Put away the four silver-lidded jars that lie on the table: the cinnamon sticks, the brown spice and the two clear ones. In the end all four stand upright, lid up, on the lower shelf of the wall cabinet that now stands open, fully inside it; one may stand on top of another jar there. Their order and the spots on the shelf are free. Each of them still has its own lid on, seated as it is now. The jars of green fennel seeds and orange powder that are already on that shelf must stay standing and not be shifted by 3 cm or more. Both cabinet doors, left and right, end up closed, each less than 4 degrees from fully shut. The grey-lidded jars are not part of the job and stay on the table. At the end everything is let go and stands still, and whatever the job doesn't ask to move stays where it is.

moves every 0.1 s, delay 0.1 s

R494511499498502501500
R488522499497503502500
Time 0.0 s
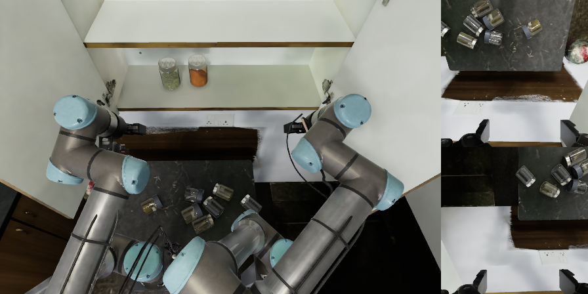C557 R573666375498588548400498499087 L423666372500588547400501498087

R477542497494507503500
R468559495491510504500
R458575493489513504500
R452586492488514505500
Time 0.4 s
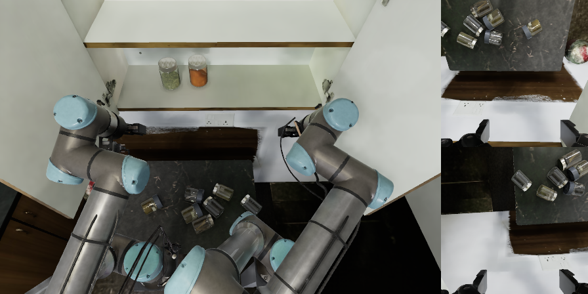C557 R569675374498590544400496504087 L423666372500588547400501498087

R448593490487516505500
R445597489488517505500
R444599488488517504500
R443600487489518503500
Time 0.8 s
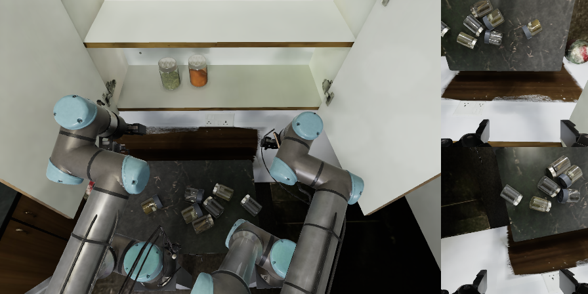C557 R557696373499594534402492517087 L423666372500588547400501498087

R443600485490518503500
R443600484490518503500
R443600482491518503500
R443600481492519502500
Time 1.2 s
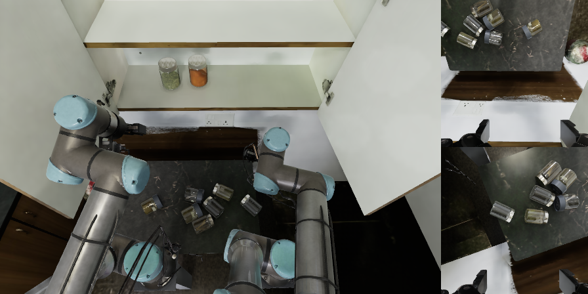C557 R543720370501597526406492533087 L423666372500588547400501498087

R443599479493519502500
R442599478494519502500
R442598476495519502500
R442598474496519503500
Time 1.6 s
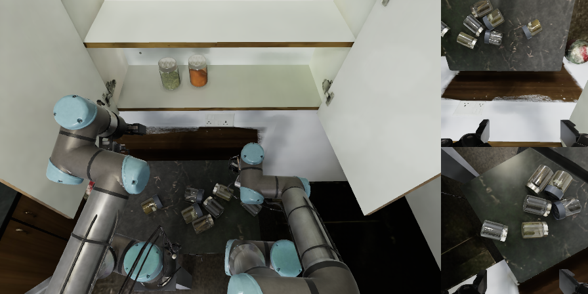C557 R529744366502598519412492548087 L423666372500588547400501498087

R443597472497520503500
R443597470498520504500
R444596468499520505500
R444596466499520505500
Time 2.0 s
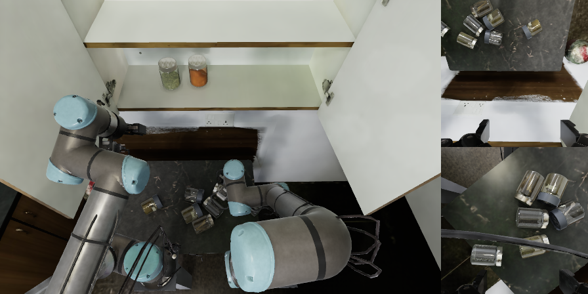C557 R515768360502599516422492562087 L423666372500588547400501498087

R445596464500520507500
R445595462501520508500
R447595460503520509500
R447594458504519511500
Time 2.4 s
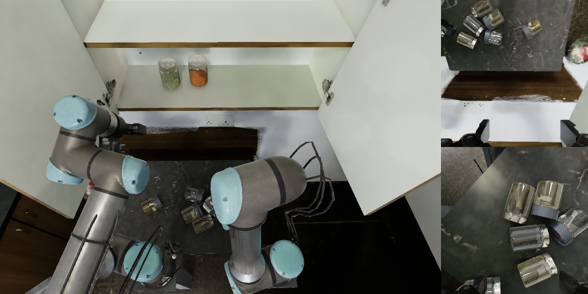C557 R502791352500599516434488574087 L423666372500588547400501498087

R451589459505518512500
R453585461506517513500
R462571466505514512500
R469559471505512511500
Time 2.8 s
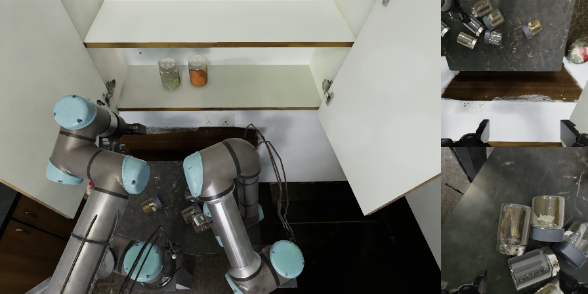C557 R489813343493598520447479582087 L423666372500588547400501498087

R479540479503508508500
R487525487502505505500
R493514493501503503500
R497507496
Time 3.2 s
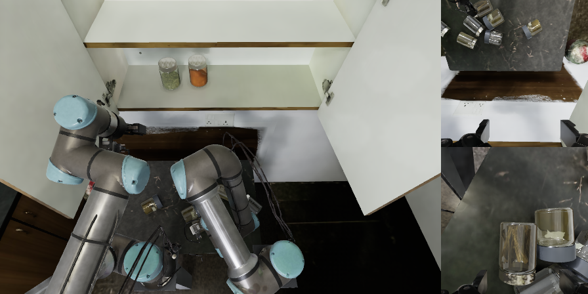C557 R484824338488596524456473586087 L423666372500588547400501498087

R498503498
hold
hold
hold
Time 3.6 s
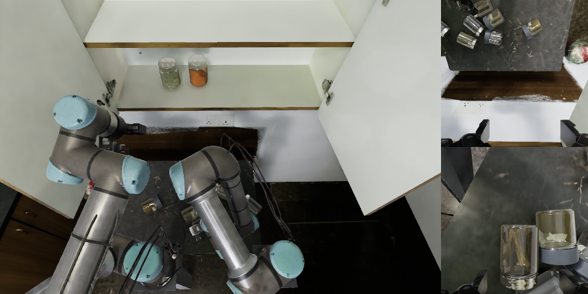C557 R483825337487596525457472586087 L423666372500588547400501498087

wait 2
R503505505502500501500
R505511509505501502500
R509519510510501504500
R512526510513502506500
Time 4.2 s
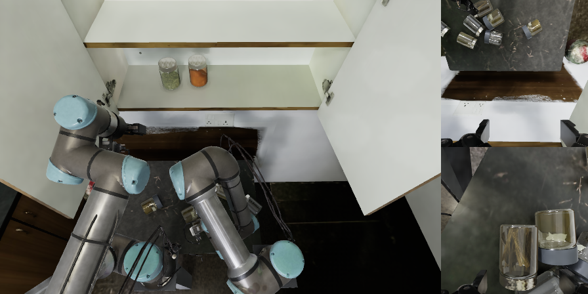C557 R483826338487596526457471585087 L423666372500588547400501498087

R512531504518502508500
R511534499521501510500
R505539502522501511500
R500543508521501510500
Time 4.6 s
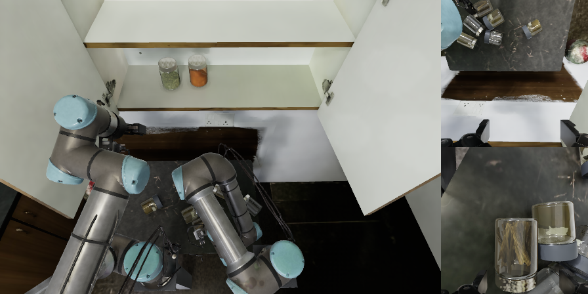C557 R485834340481590539461457581087 L423666372500588547400501498087

R495543513516500508500
R493542518510500505500
R492537518505500503500
R492532518
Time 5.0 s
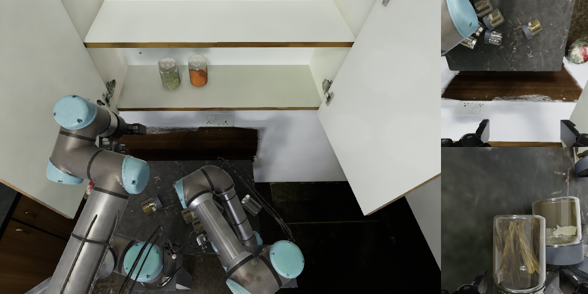C557 R485844342475582551465443574087 L423666372500588547400501498087

R493526516
R494522514
R496515510
R498510506
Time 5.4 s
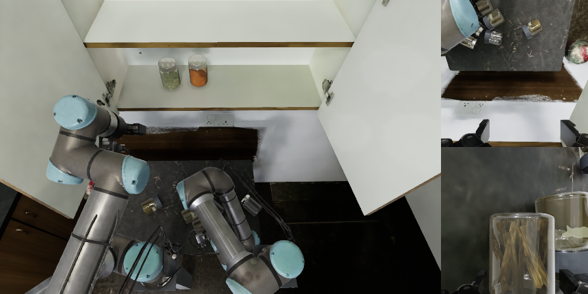C557 R483850346474581553465441573087 L423666372500588547400501498087

R500506504
R500503502
R501502501
hold
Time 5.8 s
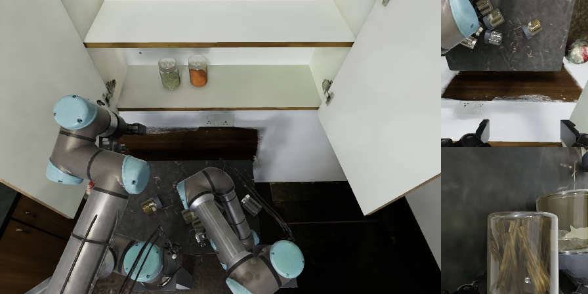C557 R482852347474581553465441573087 L423666372500588547400501498087

hold
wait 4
R500500500501500500460
R500499500501500500460
R500494499501500500460
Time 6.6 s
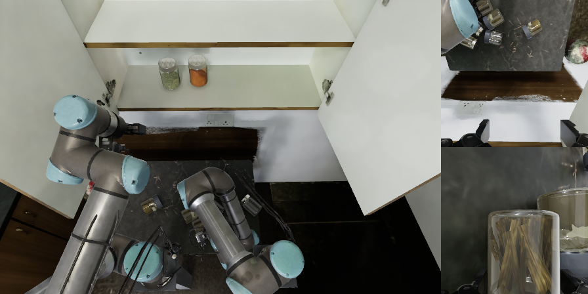C557 R482852347474581552465442573087 L423666372500588547400501498087

R500488498
R501476495500500500460
R503464493500500500460
R503444493501500499460
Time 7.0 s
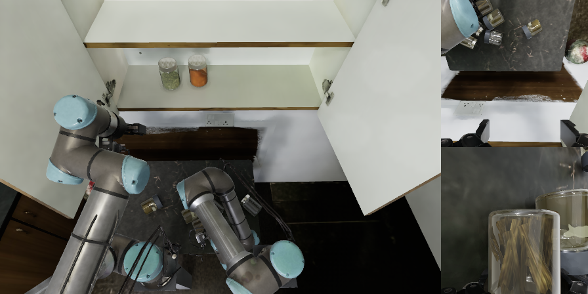C557 R483850347475581553465441573079 L423666372500588547400501498087

R504428493502499499490
R501412503507497496490
R498402513513495493490
R495395523518492489490
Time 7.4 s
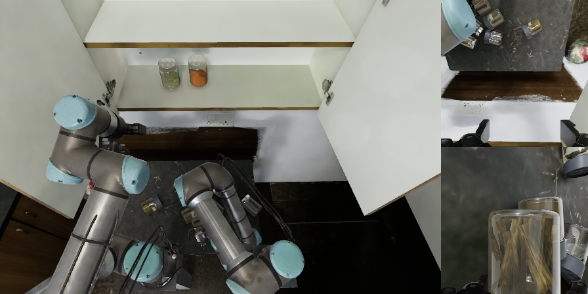C557 R483835346475580554463440571079 L423666372500588547400501498087

R492392530521491487490
R491391535523490485490
R491391538524490484490
R491391539525490483490
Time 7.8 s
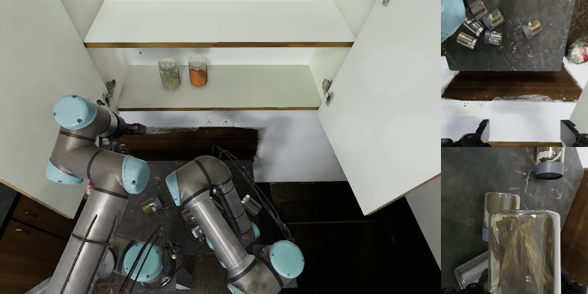C557 R482809353479573565452434558079 L423666372500588547400501498087

R491391540525490483490
R491391541525491482490
R491391541525491482490
R491391541525492481490
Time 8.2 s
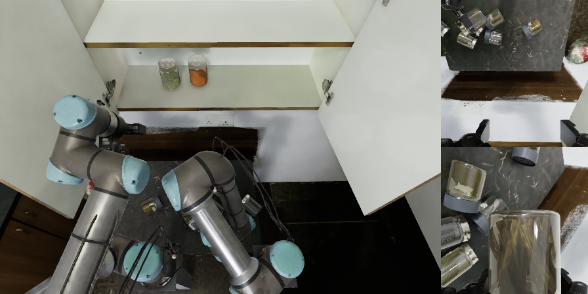C557 R479783363482560578439431539079 L423666372500588547400501498087

R491390541524493480490
R490390542524493480490
R490390541523494480490
R490390541522495479490
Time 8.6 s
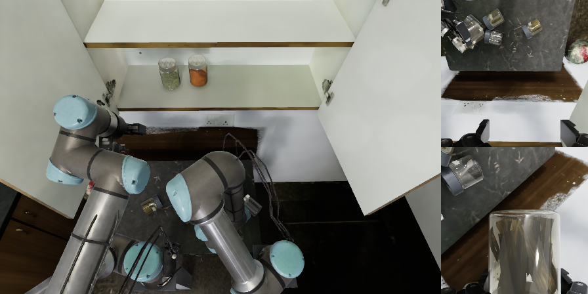C557 R477757373485546588426436521079 L423666372500588547400501498087

R491390540522495479490
R491389540521496479490
R491389540520496478490
R492388540519497478490
